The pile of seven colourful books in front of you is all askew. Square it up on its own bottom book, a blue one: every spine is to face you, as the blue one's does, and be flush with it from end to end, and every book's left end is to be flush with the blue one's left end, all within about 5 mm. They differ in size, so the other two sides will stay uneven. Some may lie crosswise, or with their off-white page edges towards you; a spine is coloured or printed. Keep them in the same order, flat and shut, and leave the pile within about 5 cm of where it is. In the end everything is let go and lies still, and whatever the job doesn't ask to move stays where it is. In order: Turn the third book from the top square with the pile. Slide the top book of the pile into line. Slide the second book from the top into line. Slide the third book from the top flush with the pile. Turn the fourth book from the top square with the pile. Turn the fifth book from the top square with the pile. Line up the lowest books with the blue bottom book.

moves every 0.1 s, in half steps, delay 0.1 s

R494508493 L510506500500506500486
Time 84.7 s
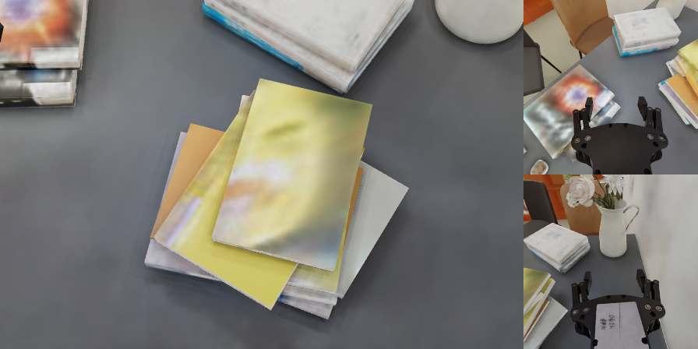C569 R581644318497530595600501503070e568667190 L433642351558558557570500429070e388645246

R488516486502496500500 L521512501502510500486
R485520483 L527514501501512498491
R487524481500496500500 L527514501501512498500e481476497
R487518483 L523512502502512500500e476470496
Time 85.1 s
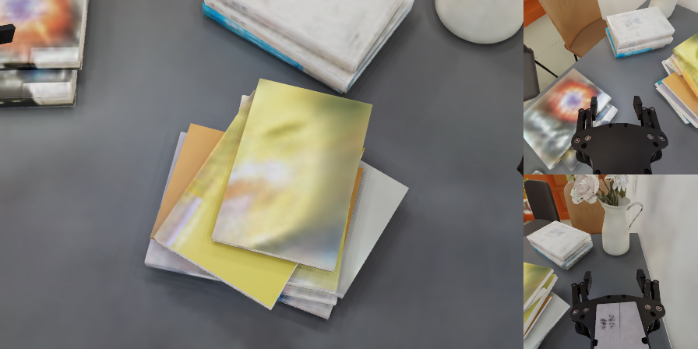C569 R578647316495529596600501505070e567666186 L437644351563556554565500424056e388645247

R489520482498496500500 L518522499499510502487
R485518483500494500500 L523518500500512500487
R485520483 L525516502502512500492
R485522481500496500500 L527514501502512500500e485480508
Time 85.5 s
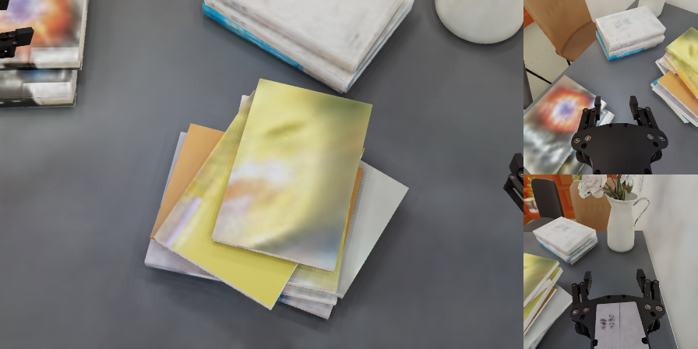C569 R575650313491528595600501509070e565666180 L442647351567556549558501419044e385641247

R485520481500496502500 L527514499501512498500e484476508
R487522483500496500500 L522520499500512500488
R485520483502494500500 L523520500500512500488
R483520482 L525516502500512500493
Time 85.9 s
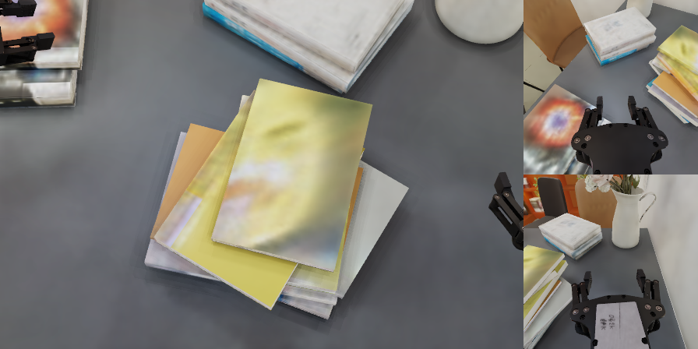C569 R572654310488527596599501512070e563664174 L447650351572554543551502414037e383639249

R485524481498496500500 L527512501500512500500
R483520482500496500500 L527512501502514500500
R488516486 L519510501502510500500e489480513
R488516486500496502500 L519510501500508500489e489478513
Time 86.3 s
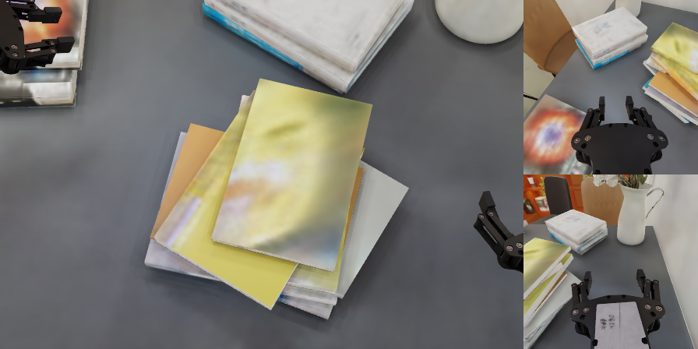C569 R569657306486526595599501514070e562663169 L452652351576553538543502410033e383637252

R484516485500494502500e502488477 L521516501500510502489
R485522483500496500500 L525516500502512500493
R483522482500496500500 L525514502501512498500
R481524482500494500500 L525514502502512500500
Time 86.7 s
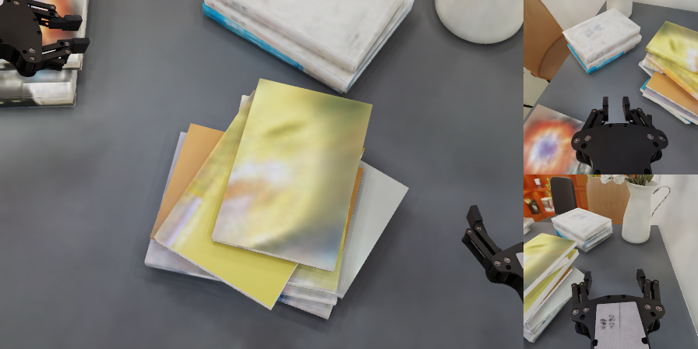C569 R566660303483525595598501518070e561661165 L457655351579553532536503407022e381634255

R484520485 L521512503502512500500e493480522
R486520485498496500500 L521512501500512500491e494478524
R482518484500496500500 L521516503500510502491
R482518484500496500500 L525512502502512500494
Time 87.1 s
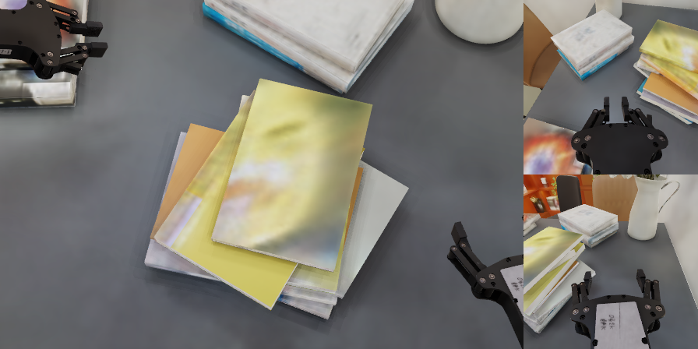C569 R563663301480524595598501521070e560659161 L462658351581552526528504404017e381631260

R479520483500494502500 L526512504501512498500
R481520482500494502500 L526514504502512500500
R483522484 L523512502502512500500
R482518486500496500500 L521510501502512500495e502484526
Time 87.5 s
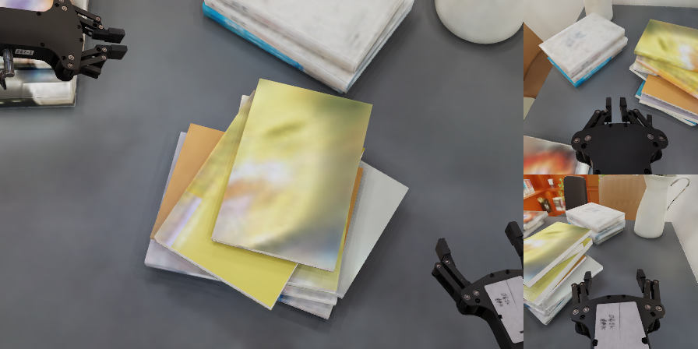C569 R559666297476523594597501524070e558657158 L467661351584551519520505402013e382630265

R480516484500494500500 L523512502502512500495e503486528
R480518484500494500500 L524514504502512500500
R480518484500494500500 L525514502502512500500
R477520483 L526512504502512500500
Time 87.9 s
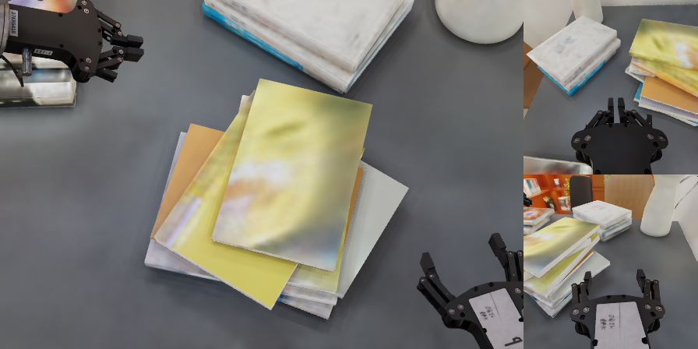C569 R555669295473522594596501528070e557655155 L472663351586550512511506401007e383629270

R482516486500496500500 L523508502502510500500
R480514486500496502500 L524508504501510498500e512500522
R480516484500494502500 L525512502501512498500e513500526
R476516485500494500500 L523514502502512500500
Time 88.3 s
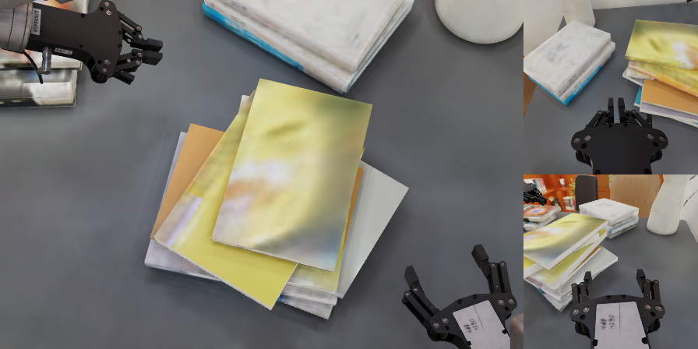C569 R551671292470521593595501531070e557653153 L477666351587549506503507400007e387631275

R478516485500494500500 L526512504502512500500
R476514485 L528512503501512498500
R483514488500496500500 L521506503501508498500
R483510490 L519506503502508500500e509492520
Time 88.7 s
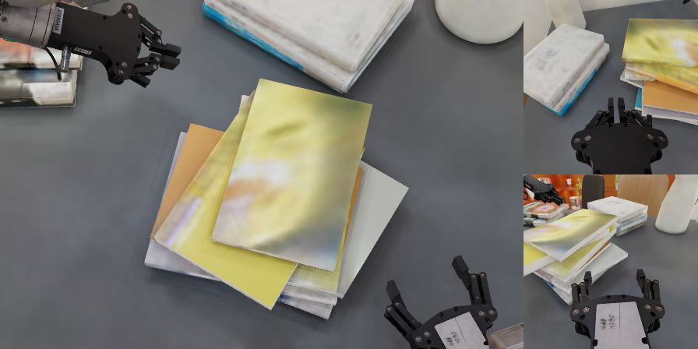C569 R547674289466520592594500534070e556652151 L481669351587549499494508400007e391633280

R481510488500496500500 L521510501502510500500e510490524
R477508489500494502500 L519512503502510500500
R479510491 L521510503502510500500
R483510490500496500500 L519508503502508500500
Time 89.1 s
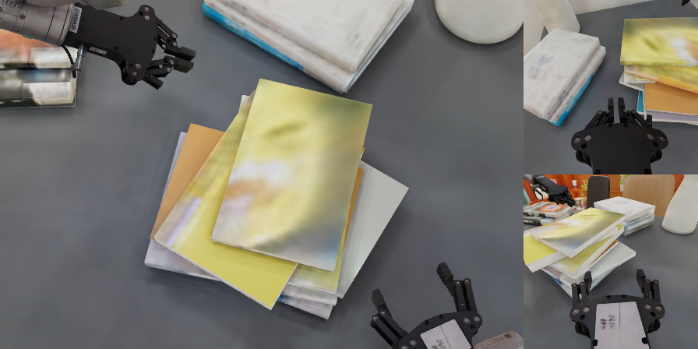C569 R543675287463519591593500537070e555651150 L485671351587549494487509401007e394633284

R484508492 L517506502501506498500e511492518
R486508493500496500500 L515506500502506500500e507486519
R488506493 L509508502502506501492
R488504493 L509504504502506500492
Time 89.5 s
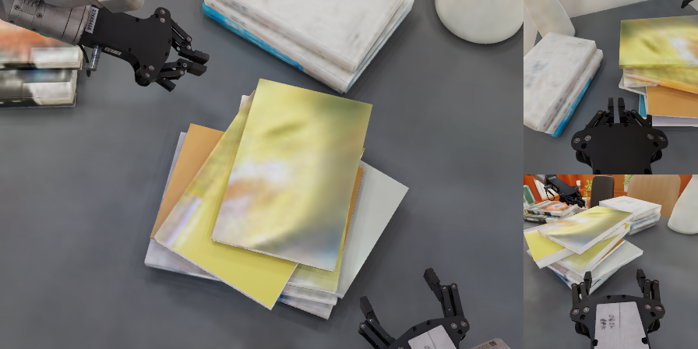C569 R540676286461519590592500539070e555650149 L489672351587548490483511402004e397633287

R488504495500498500500 L511506501
R489500497 L511504501500504500500e506488515
R489502497502498500500 L511504501500506500500e504482517
R491502496 L505504505
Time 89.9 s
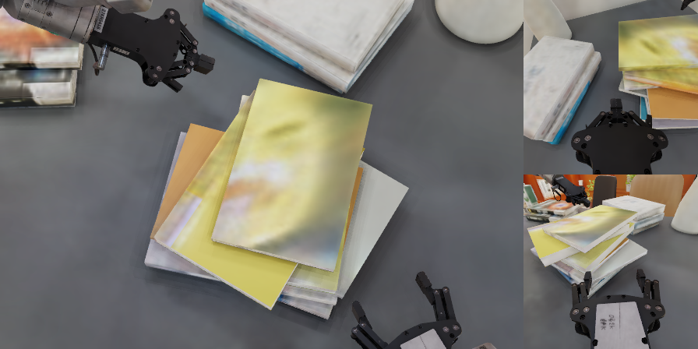C569 R538676285460518590591500541070e555650148 L491673351587547486479511403000e399633289

R491504496500498502500 L505504505502502500500
R491504496 L509504502502504500500
R491504496 L510506500
R491504498500498500500 L510504500500504500500e505486513
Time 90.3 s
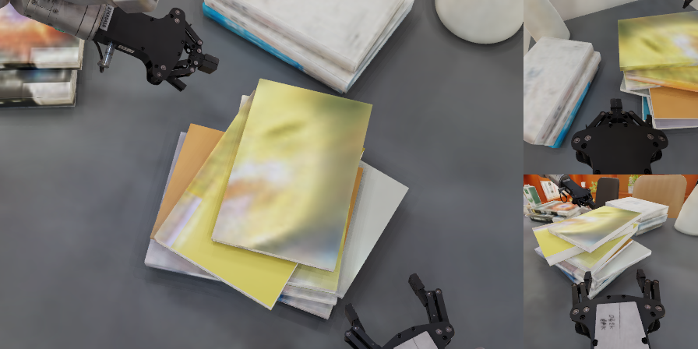C569 R536677284459517589591500542070e554650148 L492674352587548485477512403000e400632291

R493502498 L508504500e504482516
R493502498 L503504505502504501500
R491502496 L505504503
R491502496500498500500 L509504502500504500500
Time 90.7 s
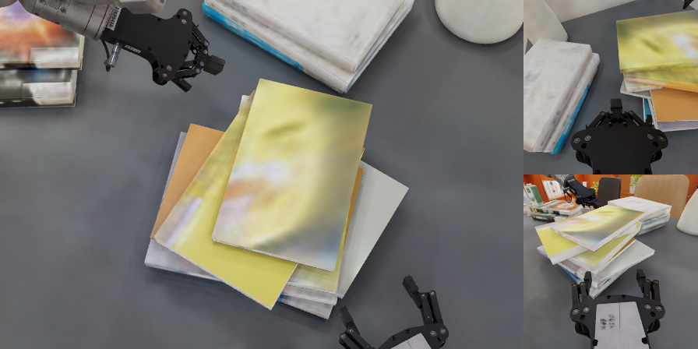C569 R534677284458517589590499543070e554650148 L494675352586548483474512404000e401630293

R493500498 L506504500
Le500488508
Le498486507
L497500503
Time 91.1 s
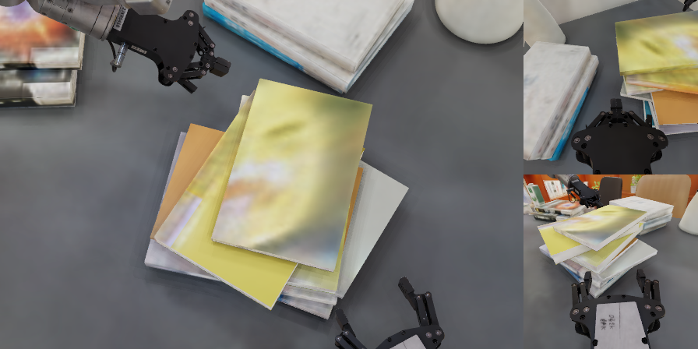C569 R533677284458517589590499543070e554649148 L495676351586547481473512405000e402630295

L499498502
L499498502
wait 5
R493502504 L510508498
R486506510 L519514495
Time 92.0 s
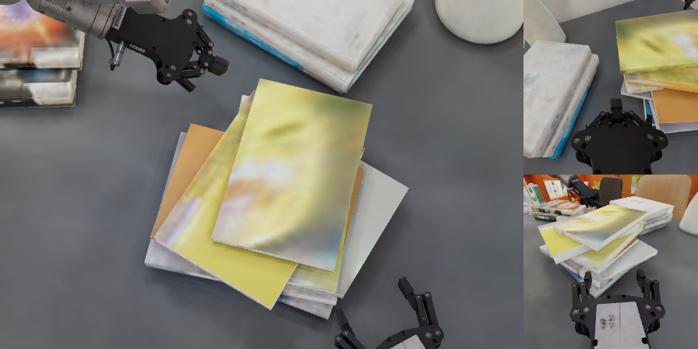C569 R533677284457517589590499544070e554650148 L495676352586548482473512404000e402629295

R492504510 L516512492
R492504510 L516512490500502502500
R489506513 L520516491e504494507
R492504510 L518512491e502490508
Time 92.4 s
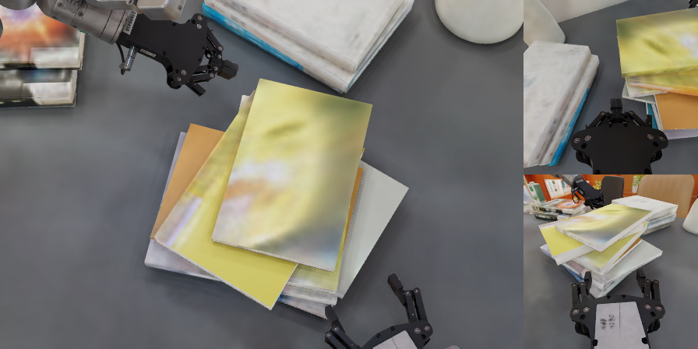C569 R530679285457518589590499544070e553651149 L498678351586548482473512405000e403630295

R495502512 L516510492501500504500
R492504516 L518512491
R493502512 L514508490
R500502515 L511510485
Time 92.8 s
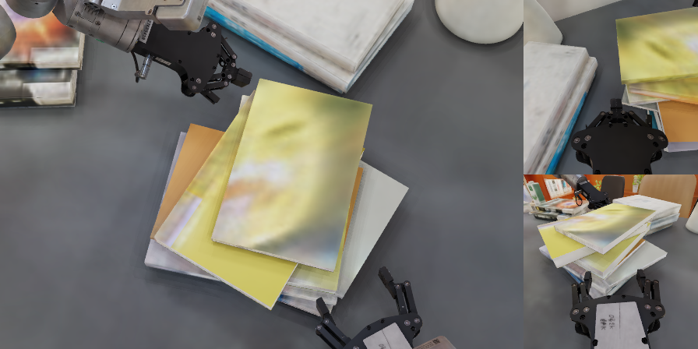C569 R528679287457518589590499544070e553653151 L502679350585549482473513405000e404629296

R503502520 L513512476
R502500518 L507512480
R505498511502500501500 L496508483
R511500510 L487506483
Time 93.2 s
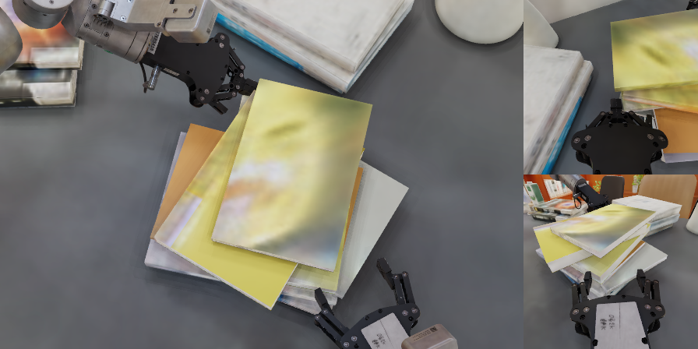C569 R528680290457517589590499544070e553655153 L504680347585549482473513405000e403629295

R515500511500498500500 L481504482
R517498510500496498500 L475506482
R521498511501494498500 L472508478496502501500
R522498513 L471508476e479482491
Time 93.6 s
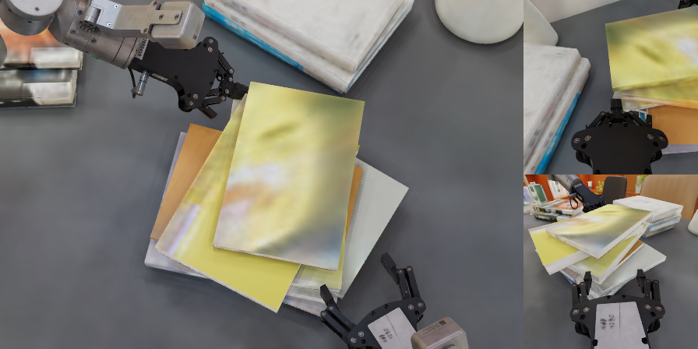C569 R530680291454517587588500547071e555656155 L500680345586549483474513404000e399628293

R520500514502498500500 L476508479e482484492
R518500514500496500500 L476510477496502501500
R518500514500496498500 L475510475
R520500516500496498500 L475512473
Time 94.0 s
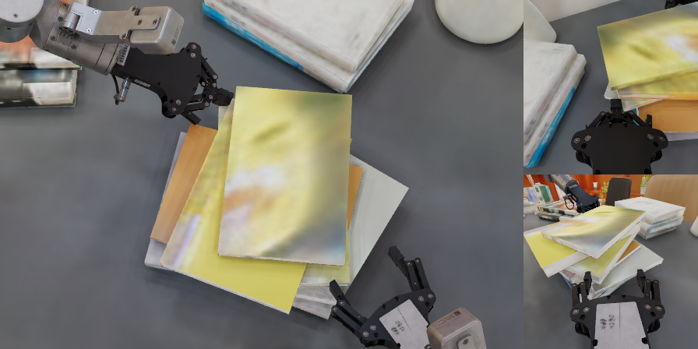C569 R532680293450517585586500550071e558657158 L495680343586548483474512404000e395625291

R516500513 L482510476
R516500513502498500500 L483510475496502501500
R514500513 L483510475
R514500513500498498500 L483510475496502501500
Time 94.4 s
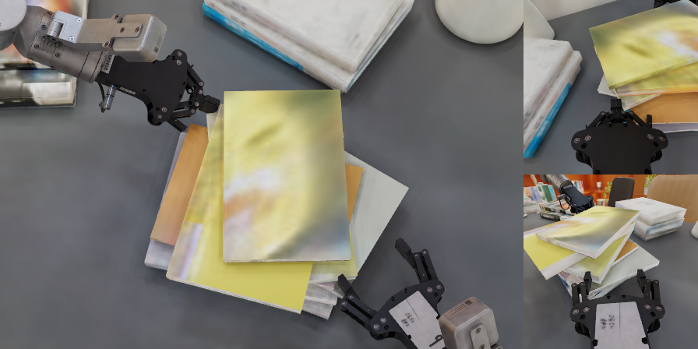C569 R534679294448516584585499553071e561659161 L492679341586548483475512404000e392623289

R513500511 L485510475
R513500511500498500500 L487510474496502501500
R508500508 L491510480
R509500510 L493510479
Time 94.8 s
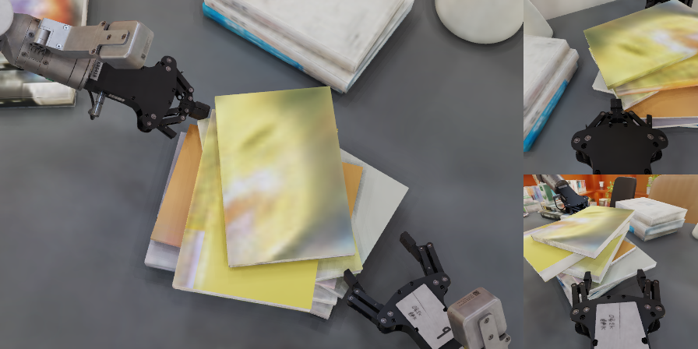C569 R536679296446517582583499555071e562659163 L489679339587547484476511404000e390621287

R509500510500500500500 L491510480496502501500
R509502510 L490512478
R506502509500498500500 L492512477496504501500
R506502507 L493512479496504501500
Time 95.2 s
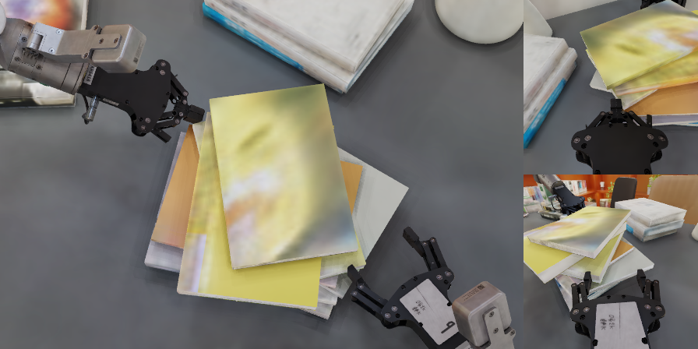C569 R537679297445516582583499556071e563660165 L488679337587546484476511404000e389620286

R506502509 L492510477
R506502509 L492512477494502501500
R506500507500500500500 L495512479
R504502507 L495512481
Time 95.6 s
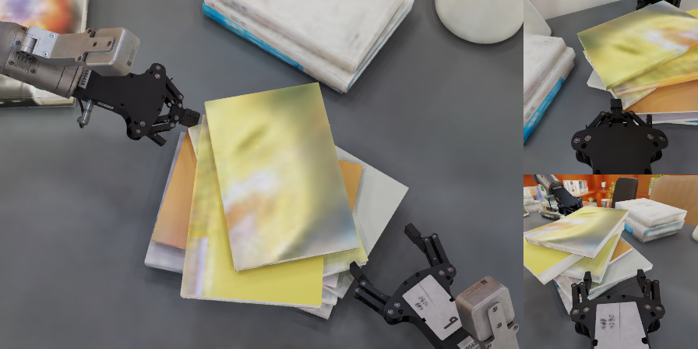C569 R537679298444516581582499557071e564660166 L486679336587546484476510403000e388620286

R504502507500498500500 L493510479
R504502507 L492512477496502501500
R506500507 L492512477
R506500507498498500500 L492512477496500499500
